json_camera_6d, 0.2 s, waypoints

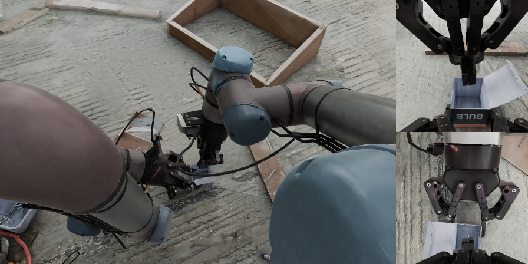R 14 80 810, -18 71 69, -31 -70 64, 2. L -9 123 848, 77 23 60, 24 76 -60, 47. Camera 759, 0 -62 -78
{"right": {"position": [0.014, 0.080, 0.810], "rotation": [-0.933, 0.103, -0.345, -0.314, -0.701, 0.641], "gripper": 0.002}, "left": {"position": [-0.009, 0.123, 0.848], "rotation": [0.594, -0.606, -0.529, 0.241, 0.762, -0.601], "gripper": 0.047}}

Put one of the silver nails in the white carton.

{"right": {"position": [0.010, 0.084, 0.809], "rotation": [-0.928, 0.105, -0.356, -0.325, -0.697, 0.639], "gripper": 0.000}, "left": {"position": [-0.009, 0.123, 0.848], "rotation": [0.595, -0.605, -0.530, 0.241, 0.763, -0.600], "gripper": 0.047}}
